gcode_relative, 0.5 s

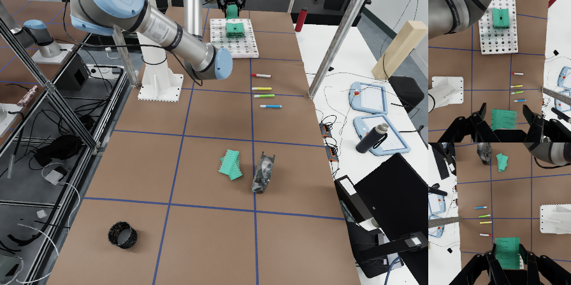R 434 3 483, 12 4 -99, -99 4 -12, 59. L 435 130 493, 12 -6 -99, 99 -1 13, 88. Camera 419 -1140 1004, -3 57 -82, 100 7 1

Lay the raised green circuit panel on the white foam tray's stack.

T1 G91 G1 X-0.1 Y-1.5 Z-0.4 A0.0 B0.2 C-0.1 S26.2
T2 G91 G1 X-0.5 Y0.7 Z-0.7 A0.0 B0.0 C0.0 S87.2
